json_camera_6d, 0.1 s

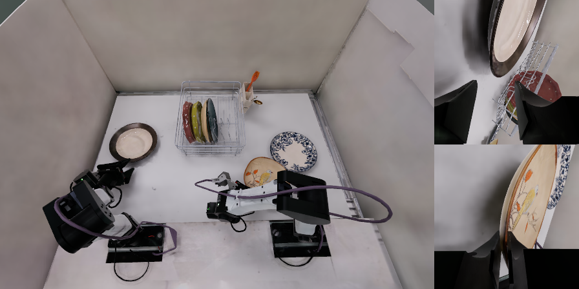R 147 188 817, 38 -34 86, 51 -70 -50, 9. L -385 90 874, 2 -49 87, -8 -87 -48, 47. Camera 852, 0 -52 -86
{"right": {"position": [0.147, 0.188, 0.817], "rotation": [-0.773, -0.628, 0.087, 0.510, -0.697, -0.504], "gripper": 0.009}, "left": {"position": [-0.385, 0.090, 0.874], "rotation": [-0.997, 0.057, 0.059, -0.079, -0.871, -0.484], "gripper": 0.047}}

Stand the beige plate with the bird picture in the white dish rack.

{"right": {"position": [0.149, 0.135, 0.766], "rotation": [-0.751, -0.658, -0.048, 0.594, -0.643, -0.483], "gripper": 0.000}, "left": {"position": [-0.385, 0.090, 0.874], "rotation": [-0.997, 0.057, 0.059, -0.079, -0.872, -0.484], "gripper": 0.047}}
